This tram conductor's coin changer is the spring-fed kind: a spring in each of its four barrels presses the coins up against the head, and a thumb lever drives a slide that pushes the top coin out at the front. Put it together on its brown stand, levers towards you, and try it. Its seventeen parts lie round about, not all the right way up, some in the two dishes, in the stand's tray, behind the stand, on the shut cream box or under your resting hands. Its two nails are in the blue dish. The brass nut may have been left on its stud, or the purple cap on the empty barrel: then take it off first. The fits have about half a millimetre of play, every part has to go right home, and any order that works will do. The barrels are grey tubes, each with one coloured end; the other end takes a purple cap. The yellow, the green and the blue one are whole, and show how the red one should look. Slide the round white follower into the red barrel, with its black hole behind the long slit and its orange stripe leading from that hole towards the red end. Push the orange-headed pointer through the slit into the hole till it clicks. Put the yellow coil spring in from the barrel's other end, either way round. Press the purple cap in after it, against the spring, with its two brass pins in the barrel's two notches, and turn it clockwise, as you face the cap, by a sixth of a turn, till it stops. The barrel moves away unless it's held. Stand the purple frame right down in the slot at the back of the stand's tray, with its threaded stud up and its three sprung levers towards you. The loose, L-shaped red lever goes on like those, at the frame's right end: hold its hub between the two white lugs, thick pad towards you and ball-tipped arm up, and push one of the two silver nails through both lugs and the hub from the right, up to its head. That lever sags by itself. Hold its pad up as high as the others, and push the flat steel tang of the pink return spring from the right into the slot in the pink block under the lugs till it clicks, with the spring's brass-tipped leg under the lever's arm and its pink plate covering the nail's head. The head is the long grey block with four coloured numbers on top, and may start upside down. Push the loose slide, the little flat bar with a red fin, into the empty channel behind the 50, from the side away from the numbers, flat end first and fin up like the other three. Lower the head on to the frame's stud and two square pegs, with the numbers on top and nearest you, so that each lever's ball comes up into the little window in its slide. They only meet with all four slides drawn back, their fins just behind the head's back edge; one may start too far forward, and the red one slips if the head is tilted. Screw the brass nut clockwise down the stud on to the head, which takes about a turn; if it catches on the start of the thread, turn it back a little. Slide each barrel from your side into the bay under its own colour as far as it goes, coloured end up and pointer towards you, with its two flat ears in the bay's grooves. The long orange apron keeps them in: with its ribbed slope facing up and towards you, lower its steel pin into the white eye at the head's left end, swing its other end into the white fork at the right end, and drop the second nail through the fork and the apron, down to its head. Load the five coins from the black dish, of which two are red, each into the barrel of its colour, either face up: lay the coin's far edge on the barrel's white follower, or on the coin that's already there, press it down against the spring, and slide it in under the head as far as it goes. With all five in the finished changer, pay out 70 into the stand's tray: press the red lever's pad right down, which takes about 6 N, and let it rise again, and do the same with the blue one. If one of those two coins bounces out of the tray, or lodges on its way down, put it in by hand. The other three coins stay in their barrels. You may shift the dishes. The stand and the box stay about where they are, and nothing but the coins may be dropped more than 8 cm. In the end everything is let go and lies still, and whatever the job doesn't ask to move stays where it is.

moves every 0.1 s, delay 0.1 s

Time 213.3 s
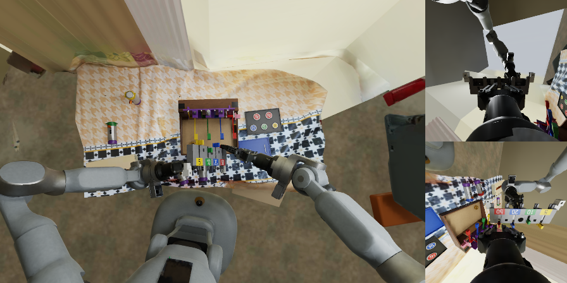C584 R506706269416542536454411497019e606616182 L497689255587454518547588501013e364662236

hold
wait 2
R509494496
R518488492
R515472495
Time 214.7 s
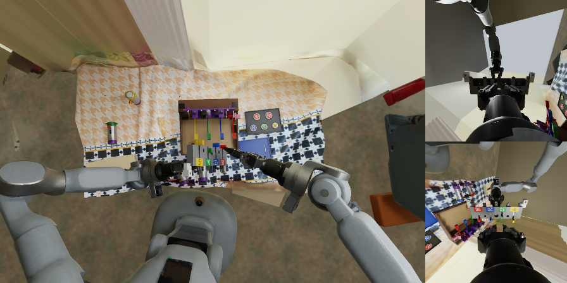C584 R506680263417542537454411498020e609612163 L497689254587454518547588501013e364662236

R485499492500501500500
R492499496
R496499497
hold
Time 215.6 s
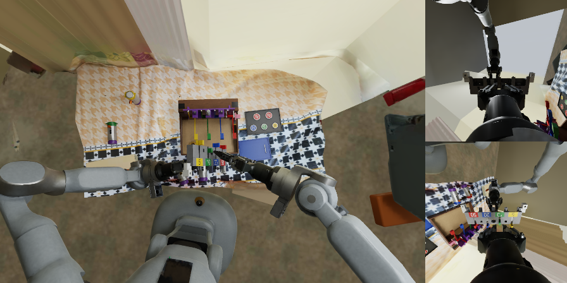C584 R500681262418542538454411499020e608610165 L497689254587454518547588501013e364662236

R494501501
R495501501
R494501502
R494501503
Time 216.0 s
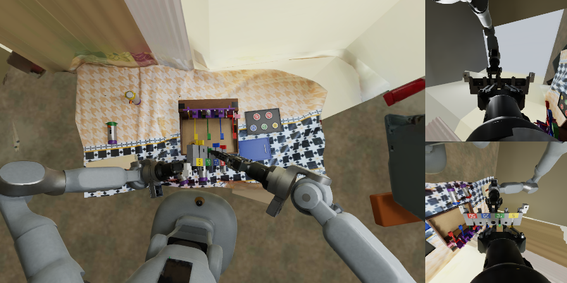C584 R498682262418542538454411499020e607609168 L497689254587454518547588501013e364662236

R494501503
R495501502
R498500502501500500495
R499499501501500500495
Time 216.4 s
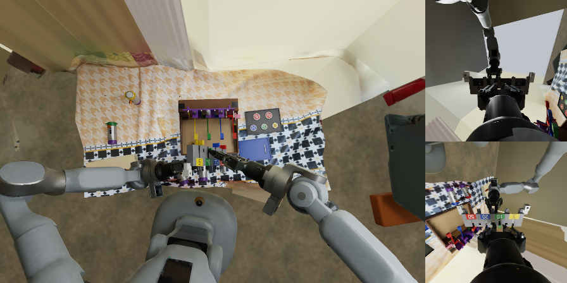C584 R496683263418542538454411499019e607609170 L497689254587454518547588501013e364662236

R499498501501500500494
R499498501500499500494
R499499501500499500494
R500499502501500500495e502504500
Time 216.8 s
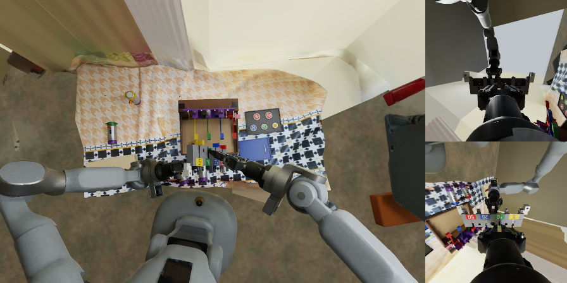C584 R496683262418543538454411499011e607609170 L497689254587454518547588501013e364662236

R500499501500500500495
R500499501500500500495
R500499501500500500495
R500499501500500500495
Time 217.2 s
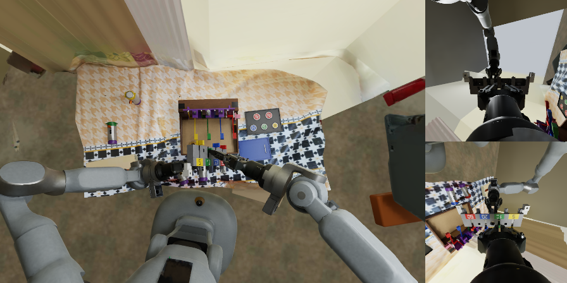C584 R495682263418542538454411498007e607610170 L497689254587454518546589501013e364662236

R500499501500500500495
R501499501500500500507
hold
hold
hold
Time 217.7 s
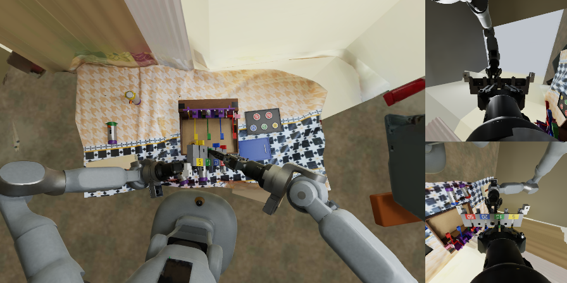C584 R495682262417542537454411499007e607609171 L497689254587454518546589501013e364662236

R500500504
R500500508
R500500509
R500500508
R500500506
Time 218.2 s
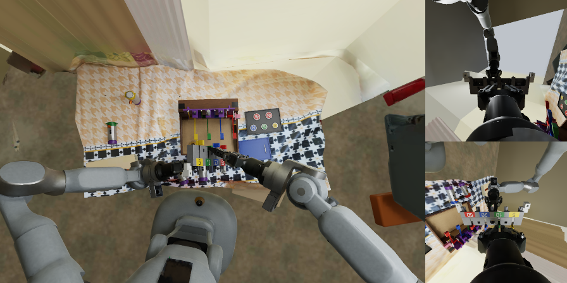C584 R495682265418542537454411498007e606609173 L497689254587454518547588501013e364662236

R501500506
R501500507
R500500507
R500500504
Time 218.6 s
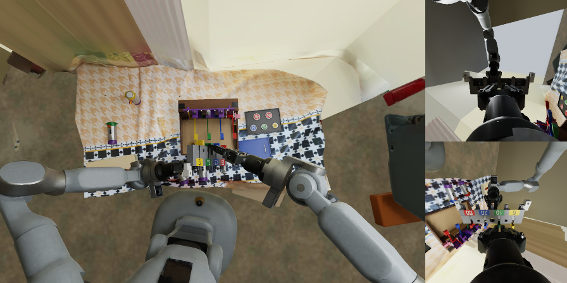C584 R495682267417542537454411498007e605608175 L497689254587454518547588501013e364662236

R501500502
hold
hold
R500500501500500500514
R500500501500500500514
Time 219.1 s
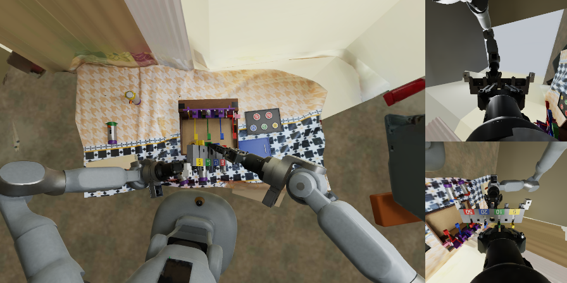C584 R495682268418542537454411499010e605608175 L497689254587454518547588501013e364662236

R500500500500500500511
hold
hold
hold
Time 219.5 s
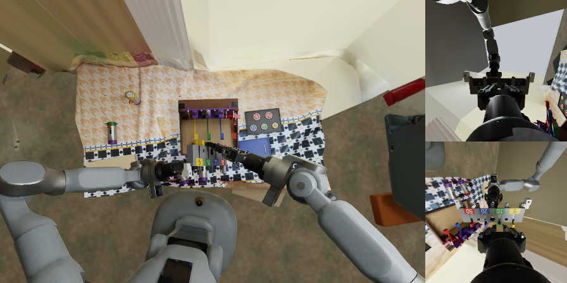C584 R496682268418542538454411499020e606608173 L497689254587454518547588501013e364662236

hold
R509495494
R518489489499500501500
R513483476490501504540
R503480463482502507540
R496477456477501509540e506507468
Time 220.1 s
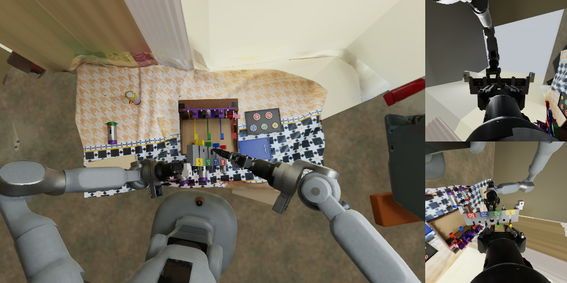C584 R500676258416543532459410513049e608610165 L497689254587454518547588501013e364662236

R494478454473501511526e505508473
R495483467472501512514
R498491478471501511506
R503500490470502510500e498496514
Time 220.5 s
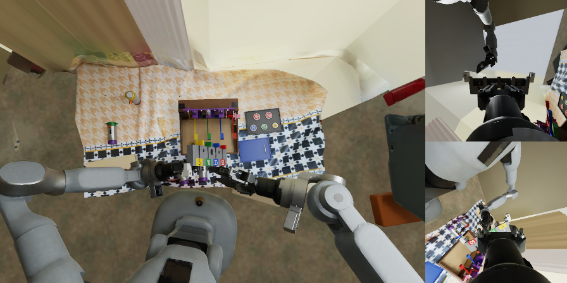C584 R498669243409538515475418552074e608609159 L497689254587454518547588501013e364662236

R504502496470502510500e501506519
R504502499470502511500
R503503500471502511500
R506515509470502510500e501518532
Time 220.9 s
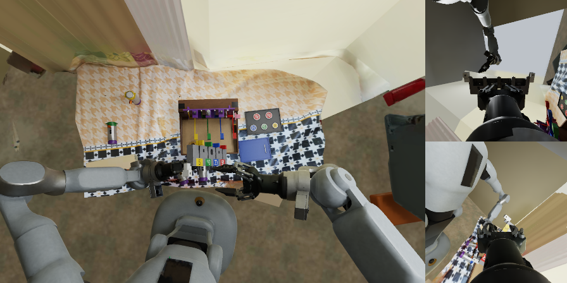C584 R498668241404526503488446583075e607610169 L497689254587454518547588501013e364662236

R508525517469501510500e504534538
R509531529473502511500
R509538534476502509500
R508537531480501506500e496541537
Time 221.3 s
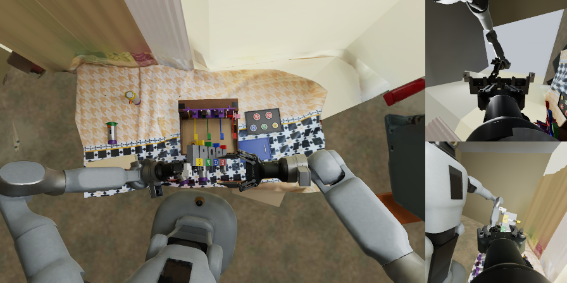C584 R501679250401511496494484598075e606619184 L497689254587454518547588501013e364662236

R507532526485501504500e499544524
R505518521490502504500
R503513514493501503500
R501506507497500501500e500514503
